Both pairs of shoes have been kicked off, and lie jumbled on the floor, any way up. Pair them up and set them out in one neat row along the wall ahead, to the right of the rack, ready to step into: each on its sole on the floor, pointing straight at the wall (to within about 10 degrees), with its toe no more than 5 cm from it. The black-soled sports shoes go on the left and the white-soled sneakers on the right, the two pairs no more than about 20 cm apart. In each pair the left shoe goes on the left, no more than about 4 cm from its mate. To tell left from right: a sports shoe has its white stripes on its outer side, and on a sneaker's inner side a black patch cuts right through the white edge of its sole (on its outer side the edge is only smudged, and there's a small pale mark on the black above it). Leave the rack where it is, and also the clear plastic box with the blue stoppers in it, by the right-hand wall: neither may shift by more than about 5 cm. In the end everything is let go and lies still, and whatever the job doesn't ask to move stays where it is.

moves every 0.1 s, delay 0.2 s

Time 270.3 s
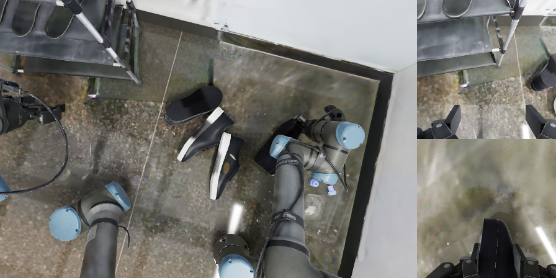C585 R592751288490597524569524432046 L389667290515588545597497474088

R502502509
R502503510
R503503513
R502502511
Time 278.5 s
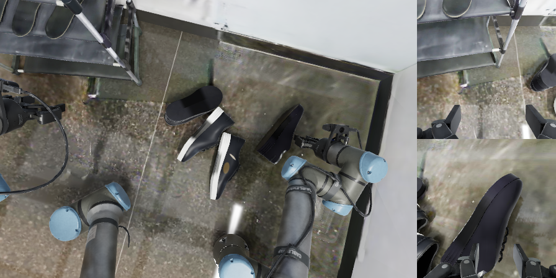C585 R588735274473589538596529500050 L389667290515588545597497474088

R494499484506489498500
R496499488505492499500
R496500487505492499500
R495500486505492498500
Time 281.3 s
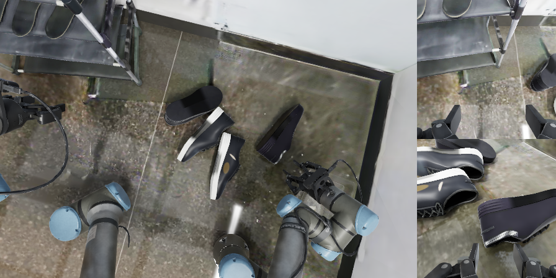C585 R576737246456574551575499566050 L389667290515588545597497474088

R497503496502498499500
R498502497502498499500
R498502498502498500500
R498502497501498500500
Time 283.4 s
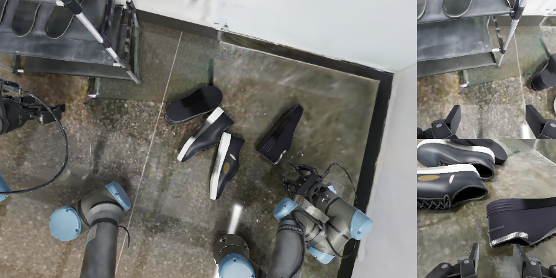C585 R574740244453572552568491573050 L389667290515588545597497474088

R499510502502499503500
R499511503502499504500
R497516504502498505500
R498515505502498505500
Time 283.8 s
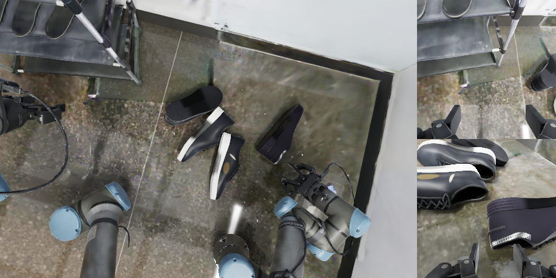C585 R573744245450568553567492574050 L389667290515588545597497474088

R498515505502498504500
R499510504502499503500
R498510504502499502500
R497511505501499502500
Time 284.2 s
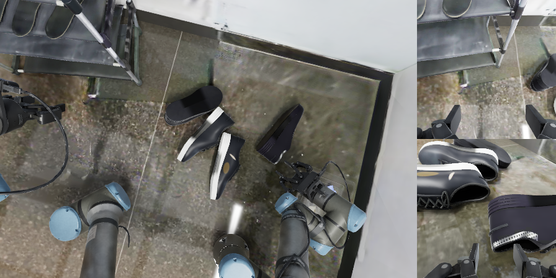C585 R572750246444564553566495575050 L389667290515588545597497474088

R496515505501499503500
R496513505
R496512505501499502500
R497508504
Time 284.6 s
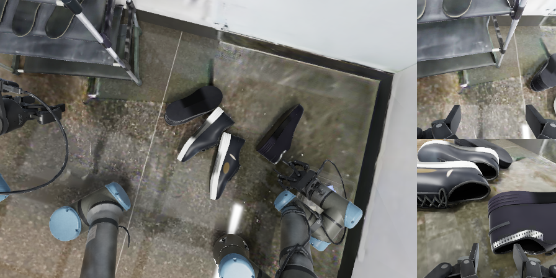C585 R571754248442561554565495576050 L389667290515588545597497474088

R496507504
R496505505
R494507505
R495506505
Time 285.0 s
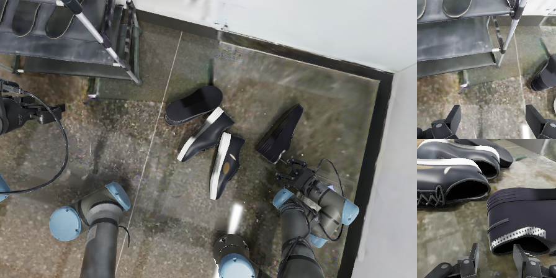C585 R570757249441560554565496576050 L389667290515588545597497474088

R495506504
R496505504
R496505503
R497504503
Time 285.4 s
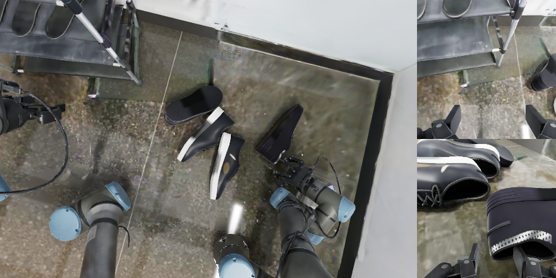C585 R568759251441560554565496576050 L389667290515588545597497474088

R497504503
R497504503
R497503502
R497503502
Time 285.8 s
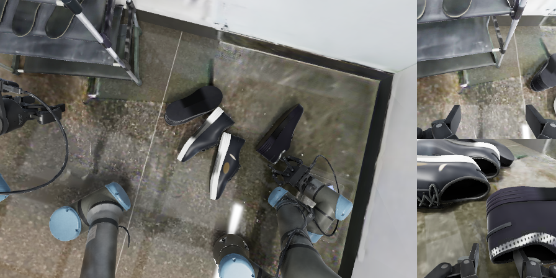C585 R567760252441560554565496576050 L389667290515588545597497474088

R497503502
R497503502
R498502501
R498502501
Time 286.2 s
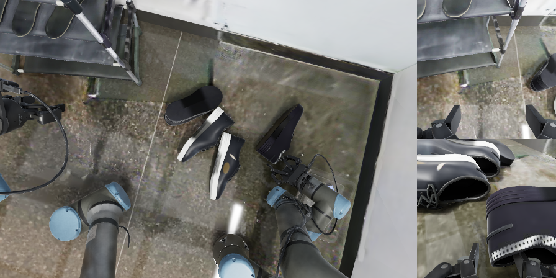C585 R566761253441560554565496576050 L389667290515588545597497474088

R498502501
R498502501
R498502501
R498503502
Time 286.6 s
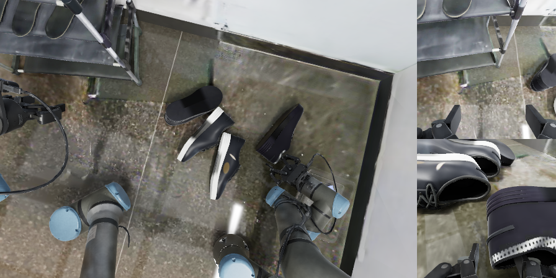C585 R565762253441560554565496576050 L389667290515588545597497474088

R498503502
R498502502
R499502501
R499502501
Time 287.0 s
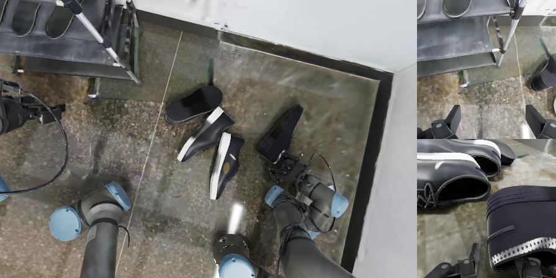C585 R565763254441560554565496576050 L389667290515588545597497474088

hold
hold
hold
hold
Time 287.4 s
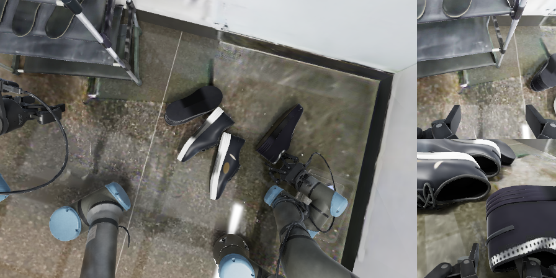C585 R564763254441560554565496576050 L389667290515588545597497474088

R499500500500500500460
R499500500500500500460
R500500500500500500460
R500500500500500500468
R500500500500500500482
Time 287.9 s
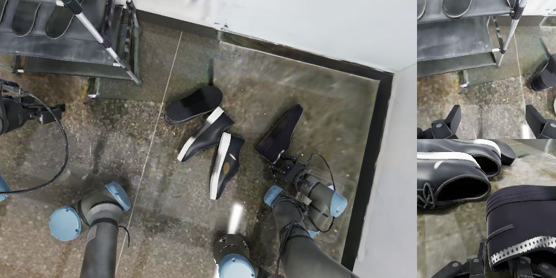C585 R564763254441560554565496576025 L389667290515588545597497474088

R500500500500500500483
R500500500500500500484
R500500500500500500484
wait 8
R500497500
R500494500
R499489502499500499490
R499486503498500498490
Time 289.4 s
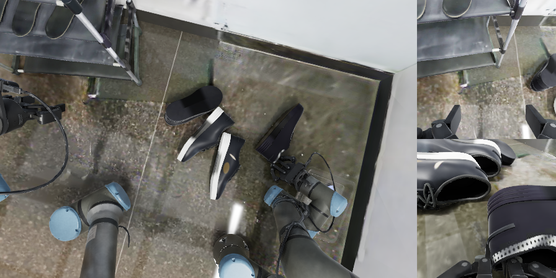C585 R564763254441560553565496576015 L389667290515588545597497474088

R499486504498499497490
R498486505498499496490
R497486506497498495490
R497484507496499495490
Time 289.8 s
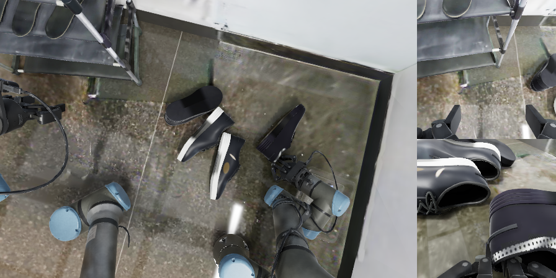C585 R564759255442563552564496577014 L389667290515588545597497474088

R497484507496498495490
R496485508495498494490
R496486509495498493490
R496486510494498492490
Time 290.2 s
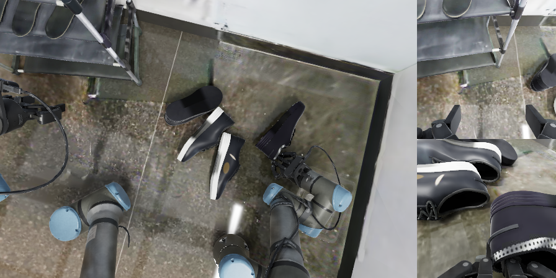C585 R563754257445569547562496578014 L389667290515588545597497474088

R496486510494498492490
R496490507496498495490
R496492508497498495490
R495493510496497494490
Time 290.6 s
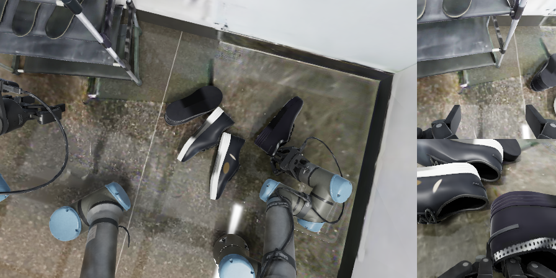C585 R561749260451578540560497580014 L389667290515588545597497474088

R494490513494497491490
R494491511494497492490
R494492512495497492490
R493494513495497492490
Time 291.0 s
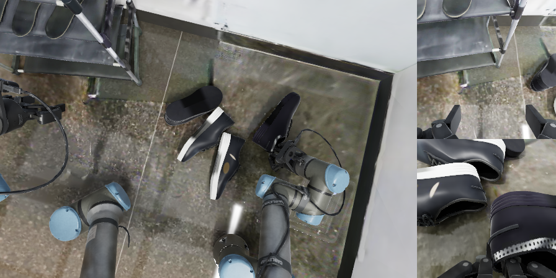C585 R559747263457584533557497582013 L389667290515588545597497474088

R493495514495497491490
R493495513495497492490
R493495513495497492490
R493495513495497492490
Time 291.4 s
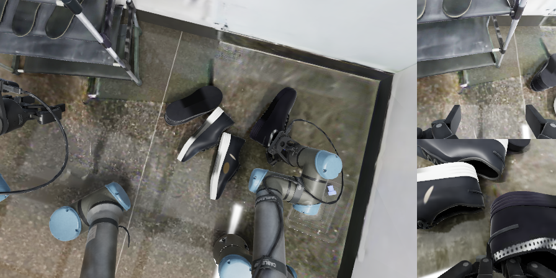C585 R557745268465590525554497584013 L389667290515588545597497474088

R492496514495497492490
R493496514495497492490
R492497514495497492490
R492497514495497491490
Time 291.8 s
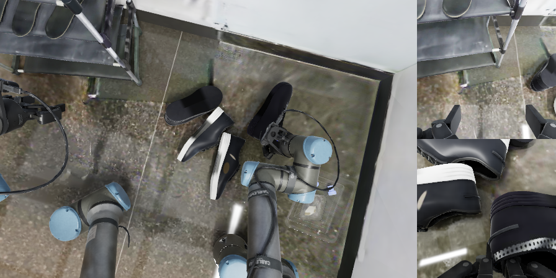C585 R554744272474595518550497587013 L389667290515588545597497474088

R492497514495496491490
R492497514495496491490
R495498510497498495490
R494498510497498494490
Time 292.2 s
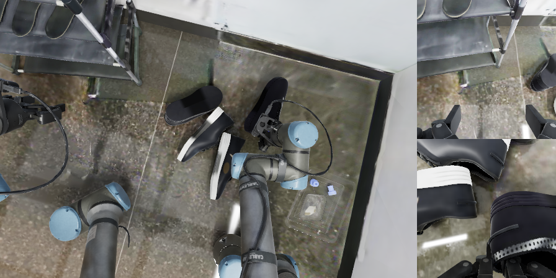C585 R551743277484598510546498589013 L389667290515588545597497474088

R494498511497498493490
R492497514495497491490
R493498513495497492490
R494498510497498494490
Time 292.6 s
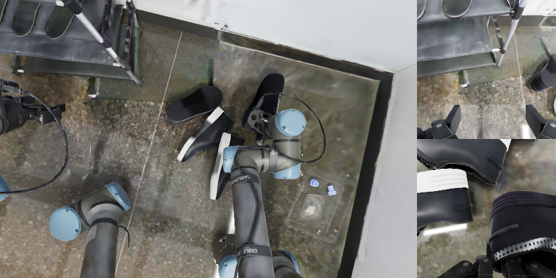C585 R549743281493600506543498590013 L389667290515588545597497474088

R494498510498498494490
R494498511497498493490
R492497514496496491490
R492497514496496491490
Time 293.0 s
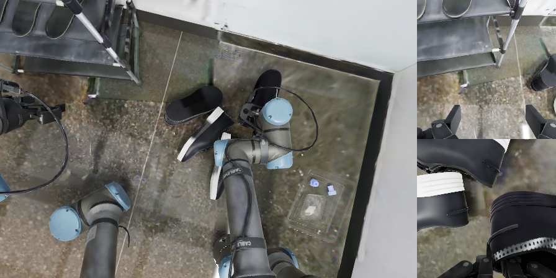C585 R547742285502600501540498591013 L389667290515588545597497474088

R494498510497498494490
R494498510497498494490
R493498511497498493490
R491498514497496491490
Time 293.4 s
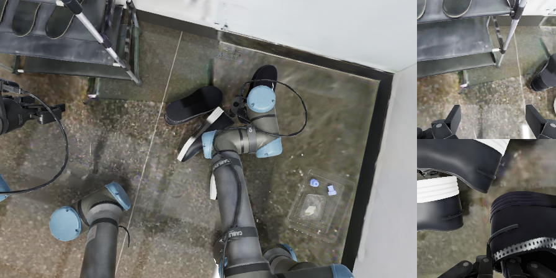C585 R544742289512599496537499593013 L389667290515588545597497474088

R492498513497497491490
R494498510498498494490
R495498509498498494490
R495499509498498494490
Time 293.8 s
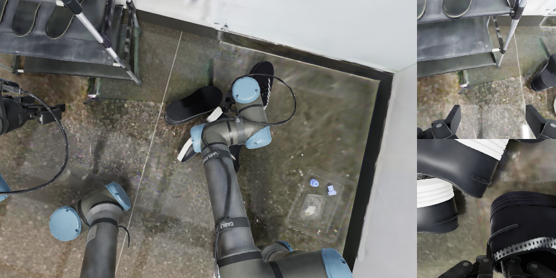C585 R542741293522597493533499594013 L389667290515588545597497474088

R493499510497497493490
R494499509498498495490
R495498508498498495490
R496498507499499495490
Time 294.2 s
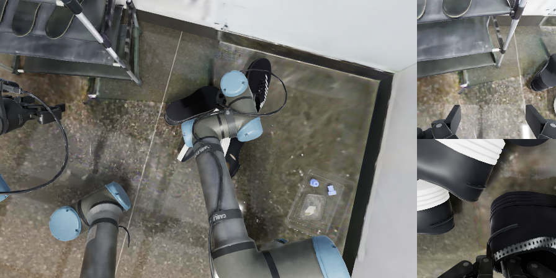C585 R540741296530595491530499595013 L389667290515588545597497474088

R496499507499499496490
R497500504
R497499504499499498490
R497499504499499497490
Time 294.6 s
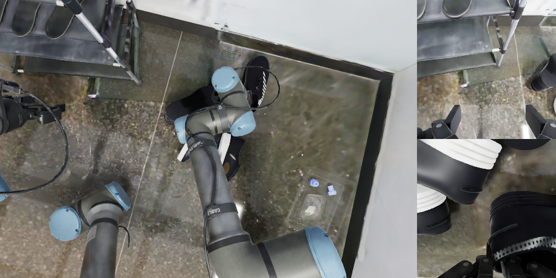C585 R538740299535593490529499596013 L389667290515588545597497474088

R497499506499499497490
R497499505499499497490
R497499504
R497499504499499497490
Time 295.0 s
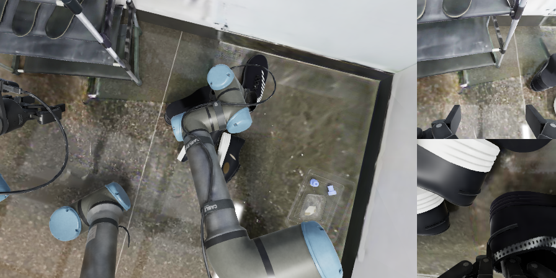C585 R538740300538592489528500596013 L389667290515588545597497474088

R498499503
R498499503500499498490
R498499503500499499490
R498499503500499498490
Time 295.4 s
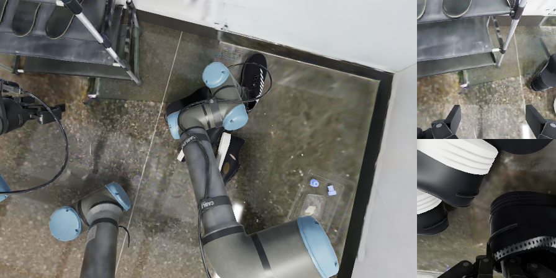C585 R537740301541590488527500596013 L389667290515588545597497474088

R498499503
R499499503500499498490
R498499503
R498499503499499498490
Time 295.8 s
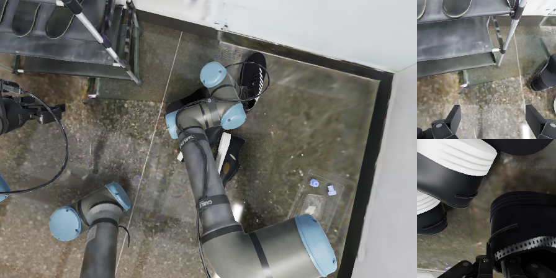C585 R536740302543589489526500597014 L389667290515588545597497474088

R498499503
R498499503
R498500502500500499490
R498500502500500498490
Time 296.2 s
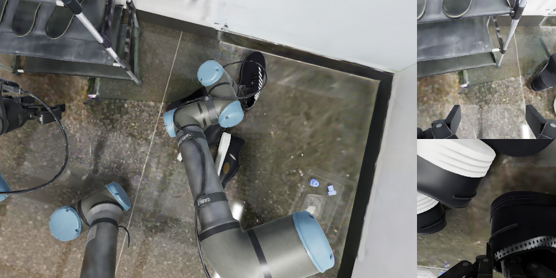C585 R536740303545588488525500597014 L389667290515588545597497474088

R499500502
R499499502
hold
hold
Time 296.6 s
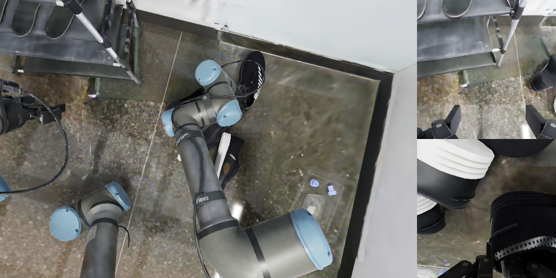C585 R535740303547588488525500597014 L389667290515588545597497474088

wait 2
R502504503499498499490
R504508506498497498490
R504509506498497497490
R503508506499498498490
R503508505499498498490
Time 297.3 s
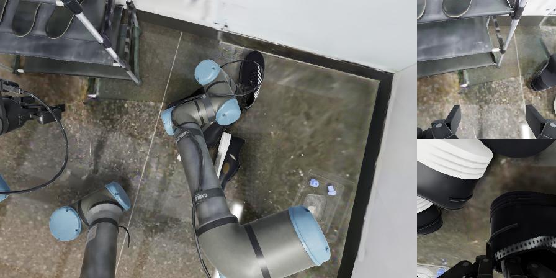C585 R536742305548587488523501597014 L389667290515588545597497474088

R503508506499497498490
R504507505499498498490
R503507505499498498490
R502507504
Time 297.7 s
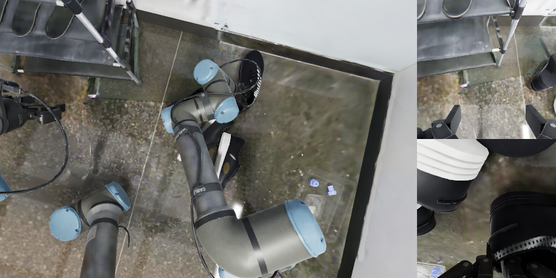C585 R537745307551585488520502598013 L389667290515588545597497474088

R502506504500498498490
R502504504
R502504503499499499490
R502505502
